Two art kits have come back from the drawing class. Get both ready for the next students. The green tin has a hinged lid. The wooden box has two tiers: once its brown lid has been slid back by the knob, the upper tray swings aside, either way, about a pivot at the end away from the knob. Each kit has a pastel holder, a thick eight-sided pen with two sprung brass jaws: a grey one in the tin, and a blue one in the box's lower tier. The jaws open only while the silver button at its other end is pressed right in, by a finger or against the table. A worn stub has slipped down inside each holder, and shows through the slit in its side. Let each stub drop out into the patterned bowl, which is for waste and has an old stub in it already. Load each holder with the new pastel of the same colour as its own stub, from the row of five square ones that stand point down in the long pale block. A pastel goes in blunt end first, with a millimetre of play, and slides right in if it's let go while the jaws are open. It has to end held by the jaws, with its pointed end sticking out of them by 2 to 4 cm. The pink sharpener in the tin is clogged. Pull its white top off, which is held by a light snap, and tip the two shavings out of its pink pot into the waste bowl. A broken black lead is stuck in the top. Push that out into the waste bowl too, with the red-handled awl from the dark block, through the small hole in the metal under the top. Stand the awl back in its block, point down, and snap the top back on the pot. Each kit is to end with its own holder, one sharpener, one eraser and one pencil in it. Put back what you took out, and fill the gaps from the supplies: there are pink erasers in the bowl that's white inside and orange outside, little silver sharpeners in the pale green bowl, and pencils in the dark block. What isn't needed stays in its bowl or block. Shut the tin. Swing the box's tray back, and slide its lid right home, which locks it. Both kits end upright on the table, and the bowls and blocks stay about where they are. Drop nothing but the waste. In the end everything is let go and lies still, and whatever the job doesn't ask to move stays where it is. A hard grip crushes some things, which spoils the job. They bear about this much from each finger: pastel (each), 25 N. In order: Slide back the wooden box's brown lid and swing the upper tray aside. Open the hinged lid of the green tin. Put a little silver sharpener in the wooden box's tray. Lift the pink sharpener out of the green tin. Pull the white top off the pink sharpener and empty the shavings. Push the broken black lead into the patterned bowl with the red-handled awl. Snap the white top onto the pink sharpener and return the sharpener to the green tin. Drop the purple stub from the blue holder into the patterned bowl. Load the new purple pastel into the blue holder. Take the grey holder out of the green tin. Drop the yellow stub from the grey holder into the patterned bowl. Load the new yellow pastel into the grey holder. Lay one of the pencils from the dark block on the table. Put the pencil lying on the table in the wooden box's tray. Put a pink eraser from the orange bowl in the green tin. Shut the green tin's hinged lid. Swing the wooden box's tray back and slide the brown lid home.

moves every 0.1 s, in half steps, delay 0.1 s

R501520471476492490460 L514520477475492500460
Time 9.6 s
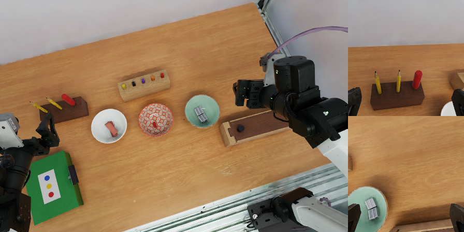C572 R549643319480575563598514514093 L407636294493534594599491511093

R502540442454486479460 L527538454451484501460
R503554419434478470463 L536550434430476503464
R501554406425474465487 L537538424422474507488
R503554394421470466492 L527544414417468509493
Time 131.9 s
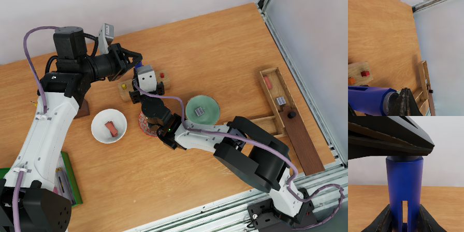C572 R468654339464503593593500536024 L475638339575543550552415494000

L492516499495498503500
L492514499
L494514500
L494514500
L494514500
L494514500
L492514499
L492514499
L492514499
R500502500 L494522500
R500508500 L494528500
R502516501 L494534500
R502522501 L494540500
R502520501 L494538500
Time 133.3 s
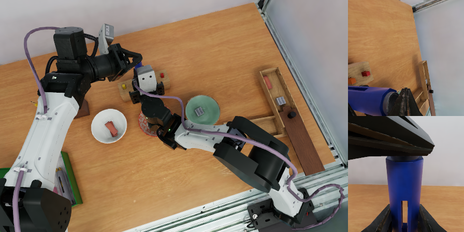C572 R468655339464503593593500536024 L474639339575543550552415494000

R502518501 L494538500
R502518501 L494536500
R502516501 L494534500
R502512501 L494530500
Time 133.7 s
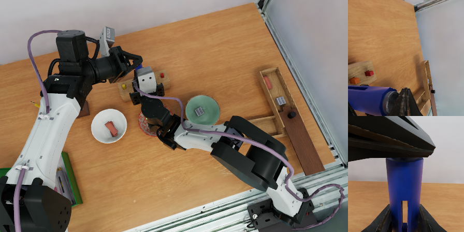C572 R468657339464504593593499536024 L474641339575543550552415494000

R503512499 L494528500495498503500
R503512499 L492528499494498504500
R503512499 L492528499494498504500
R503512499 L494528500494496504500
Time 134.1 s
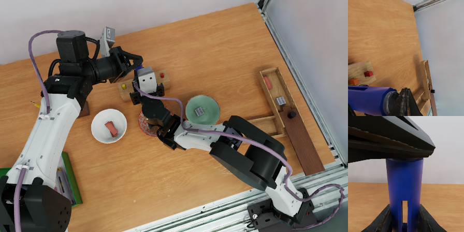C572 R468657339464503593593500536024 L475641339576542550552415493000

R506512500 L496528501494496504500
R506512500 L497528501494496504500
R508512501 L497528503494496504500
R510512501 L499528504494496504500
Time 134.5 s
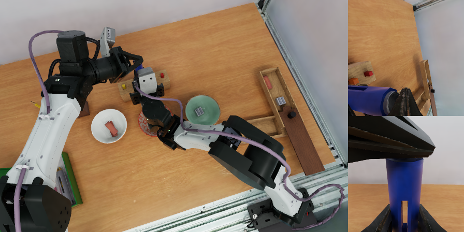C572 R468657339464502593593501536024 L475641339576542549552415493000

R512512502 L501528504494496504500
R512512502 L501528504494496504500
R510514501 L501528504494496504500
R510512501 L501528504494496504500
R512512502 L499528504494496504500
R510512501 L499528504494496504500
R510512501 L499528504494496504500
R508512501 L497528503494496504500
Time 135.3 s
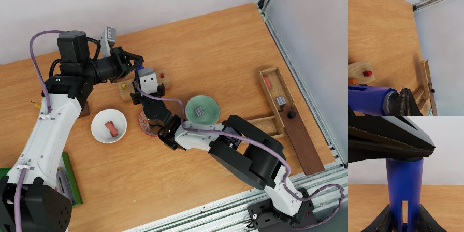C572 R468657339464501593593502536024 L475641339576542549552415492000

R508512501 L494528504494496504500
R506512500 L494528504494496504500
R506512500 L494528504494494504500
R506512502 L494528504494494504500
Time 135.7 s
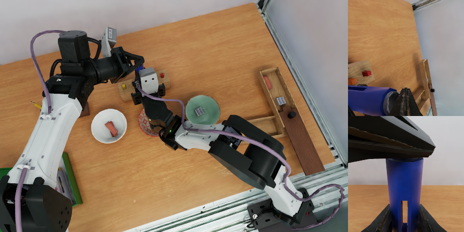C572 R468657339463500593593502537024 L476641339576542549552415492000

R506512502 L494528504494494504500
R504512501 L492528504494494504500
R504512501 L492528504494494504500
R504512501 L492528504494494504500
R504512501 L492528504494494504500
R504510501 L494528504494494504500
R504510501 L492528504494494504500
R504510501 L494528504494494504500
R504510501 L492528504494494504500
R506510502 L494526504494494504500
R508512502 L496526505494494504500
R510512503 L500526506494494504500
R511512504 L502524507494494504500
R511512504 L500524506494494504500
R511512504 L499526508494494504500
R510512503 L498526508494494504500
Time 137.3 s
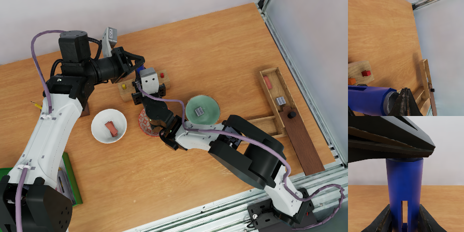C572 R469658339463501593593502537024 L476642339576542549552415493000

R505500504 L498516508497494503500
R501488504 L496504507499494504500
R501488504 L496504507499494504500
R501488504 L496504507499494504500
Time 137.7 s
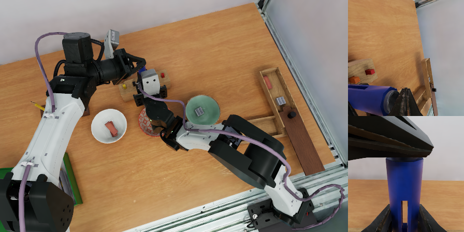C572 R470660339464503593593501536024 L476644339576543548552415494000

R501488503 L496504507499494504500
R501488503 L496502507499494504500
R501490503 L494502506499494504500
R501490503 L496504507499494504500
R501490503 L496504507499494504500
R501490503 L496504507499494504500
R501490503 L496504507499494504500
R501492503 L494508506499494504500
R499494504 L492514506499494504500
R499496504 L492516506499494504500
R499498504 L490518505499494504500
R499500504 L489520507499494504500
R497502503 L489522507499494504500
R497504503 L489522507497494503500
R496506505 L487522506499494504500
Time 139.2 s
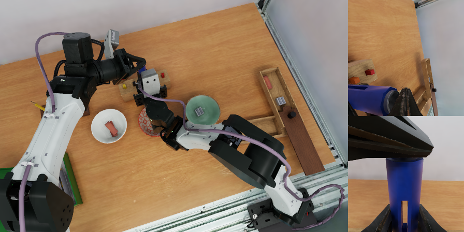C572 R470660339464503593593501536024 L476644339577543548552415493000

R496508505 L487522506497494503500
R494510504 L487522506497494503500
R494510504 L487522506497494503500
R494510504 L487522506497494503500
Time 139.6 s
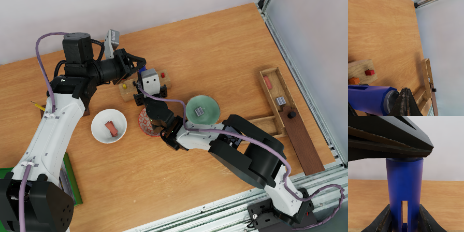C572 R470660339464503593593501536024 L477644339577543548552415493000

R494510504 L487522506497494503500
R494510504 L487522506496494505500
R494510504 L487522506497494503500
R494508504 L486522506497494503500
R496506501 L488522505497494503500
R498502499 L491514503497496503500
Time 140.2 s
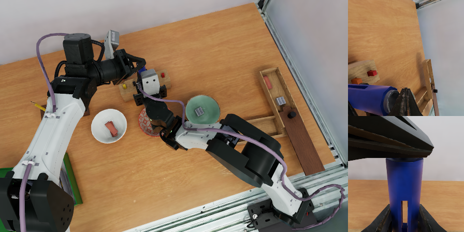C572 R469661340464502593593501536024 L476645340576543549552415493000

L491514503497494503500
L491514503497494503500
L489514503497496503500
L489514503497494503500
L491514503497496503500
L489514503497494503500
L491514503497494503500
L489514503497494503500
L489514503495496503500
R501512496 L491512501495496503500
R502522494 L491508501495494503500
R502522494 L493504502495494503500
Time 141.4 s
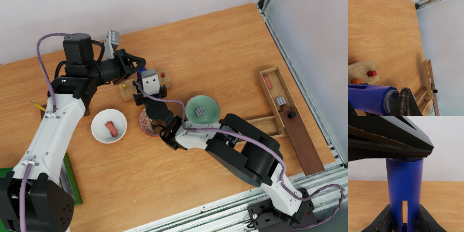C572 R469661340464501593593501536024 L476645340576543549552415493000

R502520494 L493502502497494503500
R502522494 L493498502497494503500
R502522494 L493496502497494503500
R502522494 L493492502495494503500
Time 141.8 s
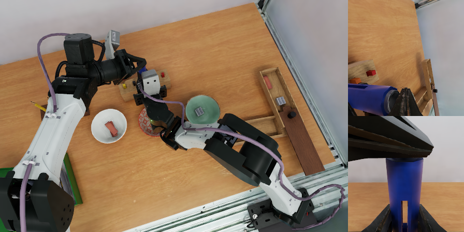C572 R470661340465500594593502535024 L477645340576543548552415493000

R502522494495498496490 L494490500497494503500
R502522494495498496490 L496486501497494503500
R502522494495498496490 L496484501497494503500
R502520494495498496490 L497476501497494503500
R502520494495498496490 L495470503497494501500
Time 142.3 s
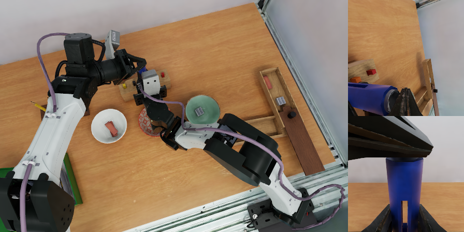C572 R470661340465499593593502535024 L477645339576544548553415494000

R502520494495498496490 L497462503
R501520496496498494490 L496454505
R501518496496498494490 L496448505
R501518498496498494490 L496442507506496500500
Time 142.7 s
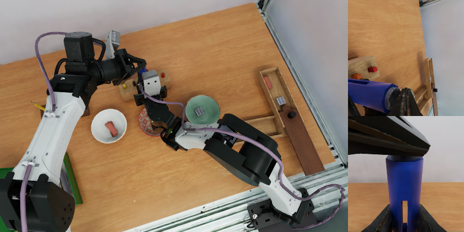C572 R470661340464499593593503536024 L476645339575547547553416498000

R499518497496500494490 L498442508508498501500
R499518497496500492490 L499444508511498499500
R499518497496500492490 L499446508513498498500
R499514497496500492490 L499446508515498499500
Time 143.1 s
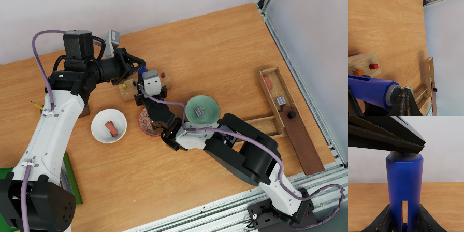C572 R470661340464499593593504536024 L476645338574549546554416502000

R499510497496500492490 L499446508515498499500
R499506497496500492490 L499446508515498499500
R498502499496500492490 L499448508515498499500
R498500499496500492490 L499448508515498499500
R498496499496500492490 L499450508515500499500
R498496499496500492490 L500452506515500499500
R498496499496500492490 L503456505513500498500
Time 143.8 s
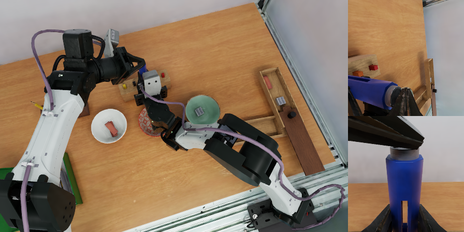C572 R470661340464499593593504536024 L476644339574549547554416502000

R498496499498500493490 L501464503511502499500
R498496499498500493490 L504472499508504496500
R498496499498500493490 L514470494508508494500
R498496499498500493490 L521472492506510494500
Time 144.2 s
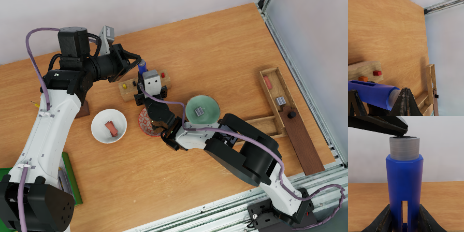C572 R470661340464500593593504536024 L473643341570549551556417502000

R498496499498500493490 L521474492506510494500
R498496499500500494490 L520476492506508496500
R498496499 L517480493505506497500
R498496499 L510488495
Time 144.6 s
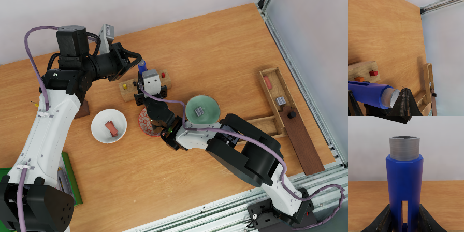C572 R470661340464502593593503536024 L474640341572547551555416500000

R498496499 L507496498
R498496499 L507504498
R498496499 L504510499
R498496499 L503510499
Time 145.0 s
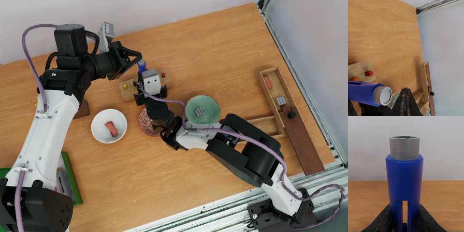C572 R470661340464502593593503536024 L474638340573546551554416498000

R498496499 L500508500
R498496499 L497508501
R498496499 L497508501
R498496499 L497508501
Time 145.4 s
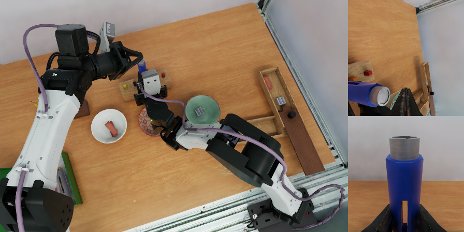C572 R470661340464502593593501536024 L475638340573546550554416497000

L497508501
R498496499 L497508501
R499494497 L496504501
R499490497 L492500498
R499486497 L490494497
R499482497 L487490496500500500500
R499478497 L487486494
R499472497 L486480491
R499466497 L482474490503500499500
R499462497 L478468489
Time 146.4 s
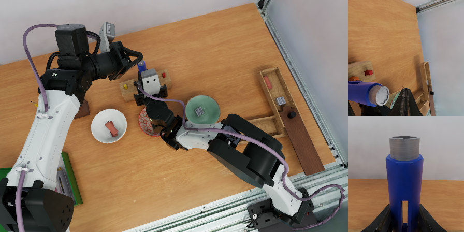C572 R470661340464504593593500536024 L475638340573546550554416497000

R499456497502500507490 L473464487504500499500
R499450497503500509490 L473464487
R499442497505500510490 L471464485504502499500
R497436497506498513490 L474466483
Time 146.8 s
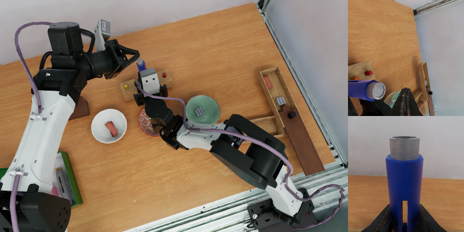C572 R470661340465507593593497536024 L473635339573545551554416496000

R496428499508498515490 L474462483504502499500
R496420499509498518490 L472458483
R494410498511498518490 L470450482506500500500
R494400498510498520490 L466446481506500500500
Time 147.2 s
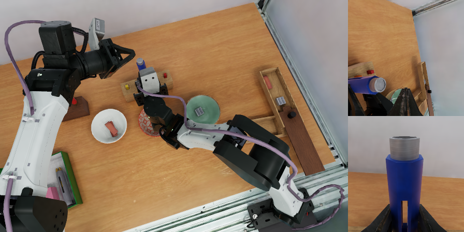C572 R471661339465510593593495535024 L470632338574544552554416494000

R494392500512498521490 L468448481
R492386499512498523490 L470452482504502499500
R489384501514498523490 L478466484
R487384502513498525490 L486482485
